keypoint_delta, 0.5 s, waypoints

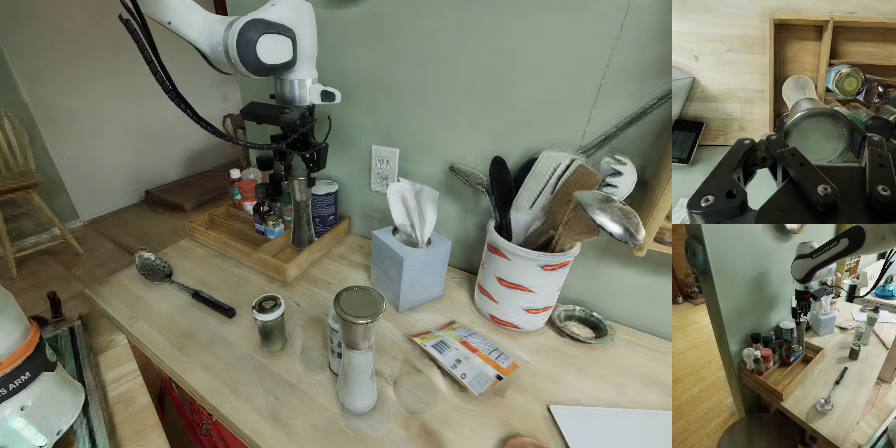R -89 285 701, -4 100 0, -83 -3 55, 62. Camera 478, -1 50 87, 100 2 0

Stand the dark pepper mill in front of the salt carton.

R497511499476497522543502479
